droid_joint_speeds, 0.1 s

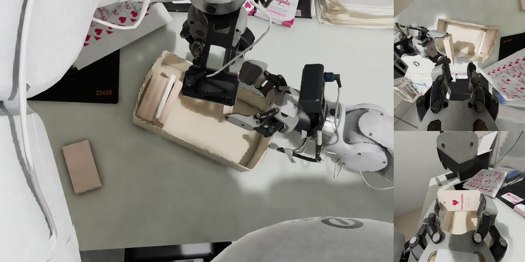R joints -54 -38 15 -99 -42 -22 -24, 341 -7 169, 33 95 2, 92 -31 -22, 92. L joints -35 -79 46 -85 109 -18 57, 370 36 228, -28 -20 -94, 25 93 -27, 35. Camera 146 206 876, 18 -20 -96, -5 -98 20

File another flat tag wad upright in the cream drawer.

[0.03, -0.29, -0.01, 0.16, -0.01, 0.08, 0.11, 0.40, 0.00, 0.00, 0.00, 0.00, 0.00, 0.00, 0.00, 0.70]
